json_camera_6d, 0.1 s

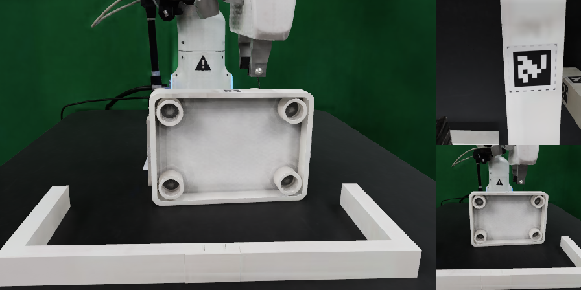R 42 -100 515, -4 95 30, -10 -30 95, 59. Camera 232, 1 -96 -28
{"arm": {"position": [0.042, -0.100, 0.515], "rotation": [-0.994, -0.002, -0.111, -0.105, -0.302, 0.948], "gripper": 0.059}}

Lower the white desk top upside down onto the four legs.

{"arm": {"position": [0.044, -0.098, 0.525], "rotation": [-0.991, 0.028, -0.129, -0.132, -0.279, 0.951], "gripper": 0.060}}
